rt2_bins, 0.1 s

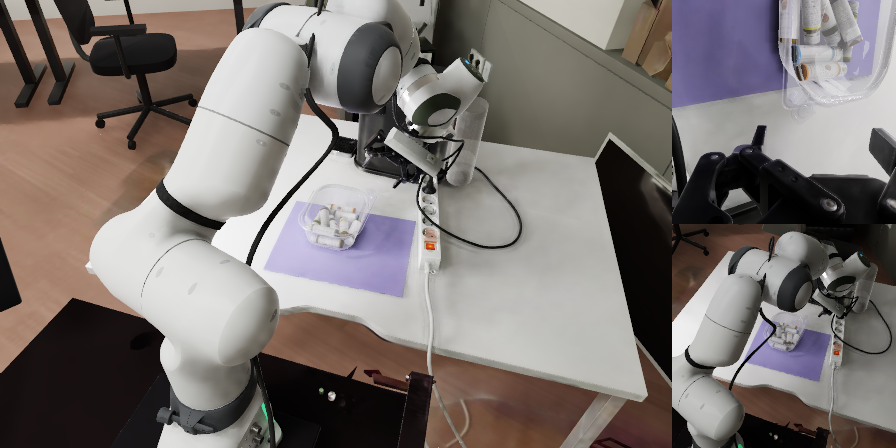R 657 -86 119, -2 50 -87, 0 87 50, 88. Camera -290 -283 825, 71 23 -67, 31 -95 0

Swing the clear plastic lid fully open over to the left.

0 128 128 128 128 128 128 0
